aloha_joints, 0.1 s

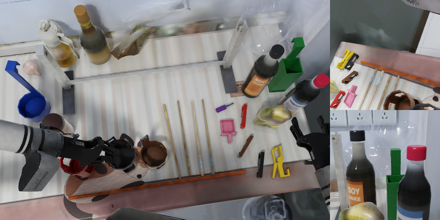R joints -9 121 -56 -104 -104 -60 120, 430 -326 131, 93 26 -27, 27 -96 0, 63. L joints -10 -88 60 115 78 111 -75, 227 164 165, 11 -71 -70, -59 52 -62, 24. Camera 137 6 892, 31 7 -95, 21 -98 0
[-0.179, -1.537, 1.052, 2.014, 1.364, 1.930, -1.306, 0.39, -0.157, 2.112, -0.973, -1.815, -1.815, -1.044, 2.102, 1.00]

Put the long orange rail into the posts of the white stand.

[-0.386, -1.514, 1.247, 2.016, 1.413, 1.912, -1.200, 0.38, -0.157, 2.112, -0.973, -1.815, -1.815, -1.044, 2.102, 1.00]
